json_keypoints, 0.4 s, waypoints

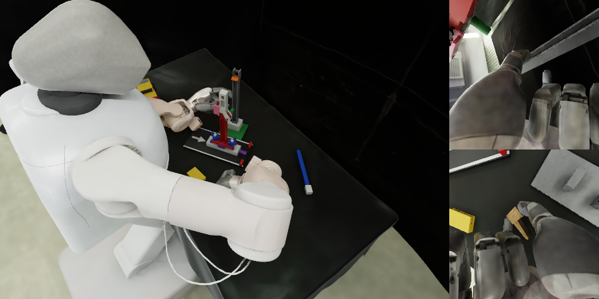R 333 -175 35, 44 58 -69, 88 -44 19, 23, tips -44 -81 198, -42 -112 197, -22 -78 97, -3 -80 91, 16 -85 80. L 508 80 141, 57 -82 0, 82 57 -3, 40, tips -46 73 197, -45 122 197, -25 78 97, -3 80 93, 15 86 83. Camera -18 -594 950, 36 49 -79, 80 -61 -1
{"right": {"points": [280.2, -243.8, 117.5, 314.6, -165.1, 31.1, 352.0, -184.1, 39.3], "thumb": [-44.2, -81.1, 197.7], "index": [-41.9, -111.8, 196.9], "middle": [-21.8, -78.3, 97.3], "ring": [-2.6, -79.6, 90.7], "little": [15.7, -85.5, 80.2]}, "left": {"points": [440.3, 179.2, 140.4, 532.9, 97.3, 139.7, 483.8, 63.5, 141.3], "thumb": [-46.4, 73.0, 197.0], "index": [-44.7, 121.8, 197.5], "middle": [-24.6, 78.4, 97.5], "ring": [-2.9, 80.1, 93.4], "little": [15.0, 85.5, 82.9]}}

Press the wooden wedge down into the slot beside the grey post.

{"right": {"points": [311.7, -249.9, 119.4, 358.0, -175.2, 36.5, 381.3, -179.2, 50.5]}, "left": {"points": [440.1, 179.3, 140.1, 533.6, 98.0, 139.5, 483.0, 63.1, 141.1], "thumb": [-46.4, 73.1, 197.0], "index": [-44.5, 121.3, 197.4], "middle": [-24.7, 78.4, 97.4]}}
